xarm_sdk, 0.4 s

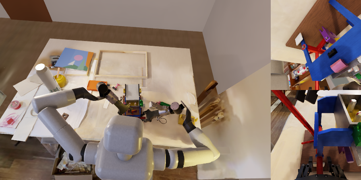R 326 -84 61, -8 86 -50, 100 9 0, 34. L 290 11 167, -29 -64 -71, 71 -64 30, 31. Camera -195 -36 1152, 57 1 -82, 6 -100 3
right.set_servo_cartesian([325.9, -84.2, 61.0, -179.5, -59.9, 94.9])
right.set_gripper_position(409)
left.set_servo_cartesian([289.8, 11.0, 166.6, 157.3, 39.8, 32.8])
left.set_gripper_position(370)

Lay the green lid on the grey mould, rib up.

right.set_servo_cartesian([326.9, -94.8, 66.6, -179.5, -59.9, 94.9])
right.set_gripper_position(421)
left.set_servo_cartesian([293.3, 14.9, 172.0, 156.9, 39.6, 32.9])
